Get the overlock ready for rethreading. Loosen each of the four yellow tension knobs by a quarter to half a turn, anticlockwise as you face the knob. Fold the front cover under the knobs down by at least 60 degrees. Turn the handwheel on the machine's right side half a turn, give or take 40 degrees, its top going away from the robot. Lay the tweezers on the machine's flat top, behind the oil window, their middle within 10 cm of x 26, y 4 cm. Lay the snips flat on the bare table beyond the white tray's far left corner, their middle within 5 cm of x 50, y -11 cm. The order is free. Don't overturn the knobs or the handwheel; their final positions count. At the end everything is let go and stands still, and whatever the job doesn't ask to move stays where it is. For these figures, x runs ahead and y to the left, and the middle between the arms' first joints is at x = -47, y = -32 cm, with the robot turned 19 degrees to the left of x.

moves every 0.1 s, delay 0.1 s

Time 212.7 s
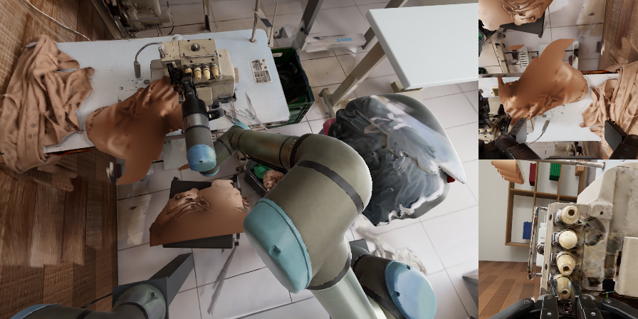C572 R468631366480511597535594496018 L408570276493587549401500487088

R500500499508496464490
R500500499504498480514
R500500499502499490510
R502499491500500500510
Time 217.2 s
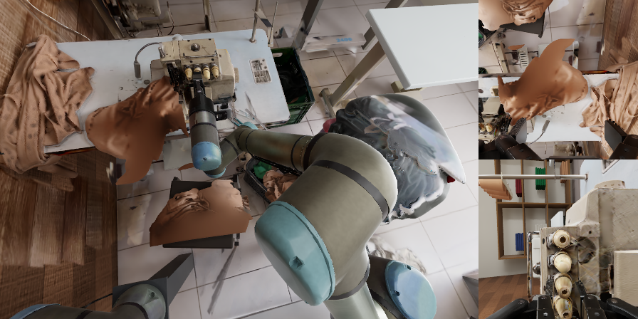C572 R475631366485518597481596480027 L408570276493587549401500487088

R501499500494508538500
R500500500497504521500
R500499500500501505473
R499500500500500502473
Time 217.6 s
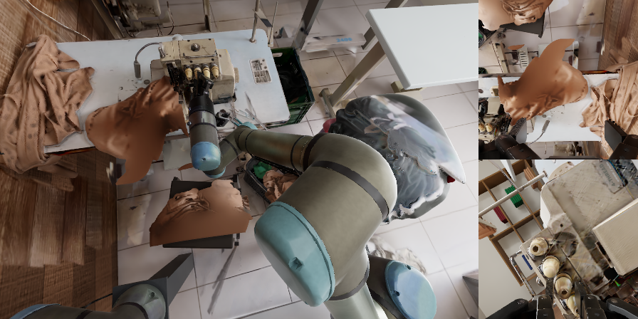C572 R476631366485517597447582478025 L408570276493587549401500487088

R500500501500500500475
R500500500500500500483
R500500500500500500483
R500500500500500500483
R500500500
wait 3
R500500500502497484490
R500500500505495468490
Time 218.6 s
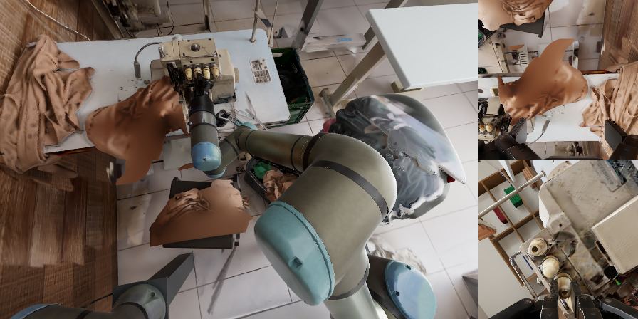C572 R476631366485517597456587478017 L408570276493587549401500487088

R500500500507492451490
R500500500508491447490
R500500500509490445490
R500500500509490446490
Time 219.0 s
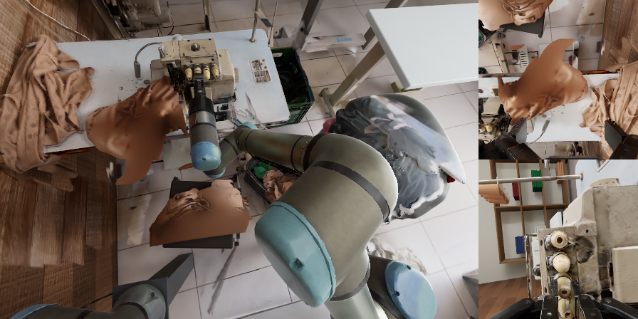C572 R476631366485517597521597486017 L408570276493587549401500487088

R500500500507492455490
R500500500506494464490
R500500500503497480514
R500500500501498490510
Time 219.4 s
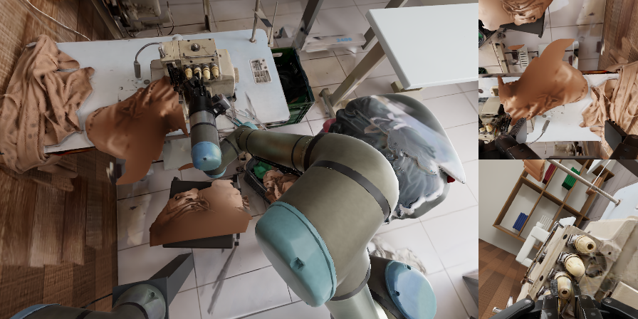C572 R476631366486517597558581494017 L408570276493587549401500487088

R501499492500500500510
R503496483
R508495484498503519500
R511496490495504534500
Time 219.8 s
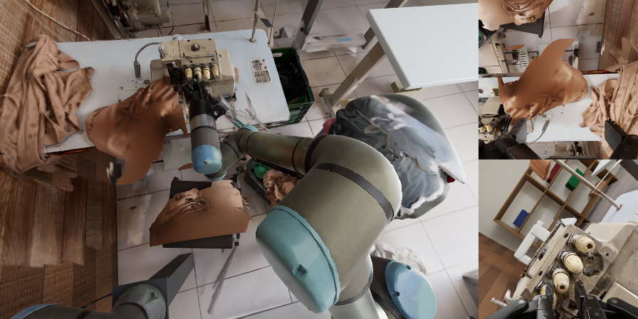C572 R477630361485518597556583493027 L408570276493587549401500487088

R515497498493506551500
R517497500493507555500
R515498504492508556500
R512499506492507553500
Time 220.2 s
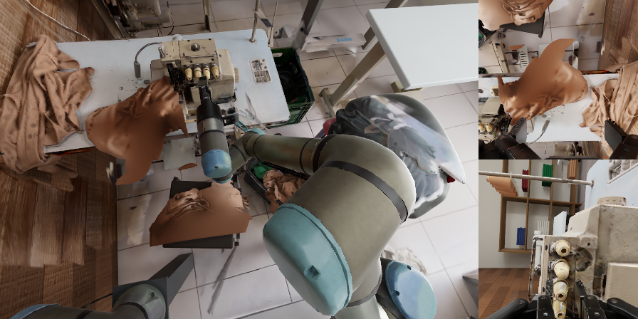C572 R482630361482515597483597482027 L408570276493587549401500487088

R506500512493506543500
R502501516494505535500
R498502515496503519500
R499502510498501508500
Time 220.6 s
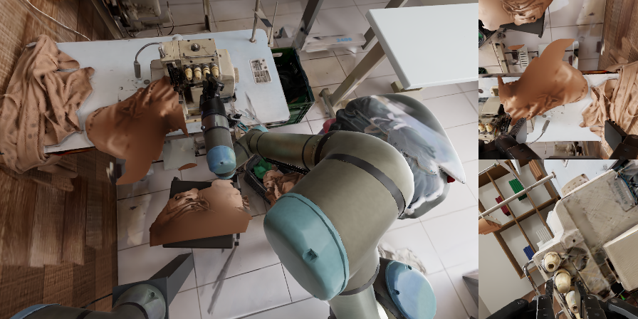C572 R483630366482514597447582478027 L408570276493587549401500487088

R500501504
R501501502
hold
hold
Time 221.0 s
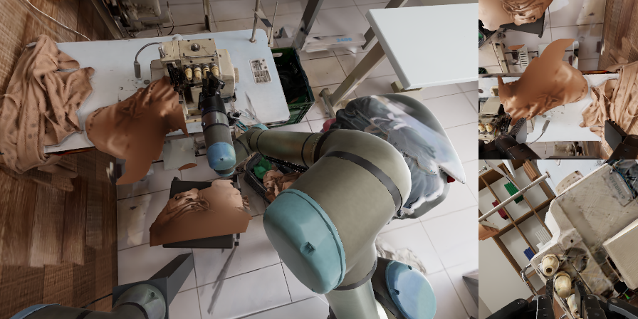C572 R483631367482515597447582478027 L408570276493587549401500487088

R500500501500501500473
R500500501500501500473
R500500500500500500475
R499500499500499500483
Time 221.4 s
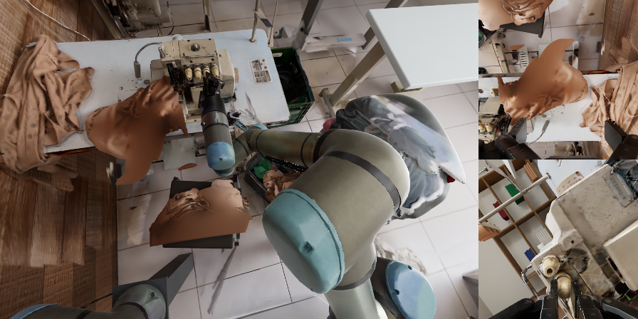C572 R483631367482515597447582478017 L408570276493587549401500487088

R499500499500500500483
R499500499500500500483
hold
hold
